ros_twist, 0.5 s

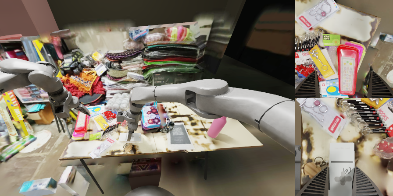R 490 147 34, 1 21 -98, 100 0 1, 57. L 524 460 179, 24 9 -97, -34 94 0, 119. Base. Camera 53 26 684, 80 0 -60, 0 -100 1

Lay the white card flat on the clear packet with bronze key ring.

right_twist: {linear: {x: -0.002, y: 0.001, z: -0.015}, angular: {x: 0.00, y: 0.00, z: 0.01}}
right_gripper: {position: 0.053}
left_twist: {linear: {x: 0.000, y: 0.000, z: 0.000}, angular: {x: 0.00, y: 0.00, z: 0.00}}
left_gripper: {position: 0.119}
cmd_vel: {linear: {x: 0.000, y: 0.000}, angular: {z: 0.000}}
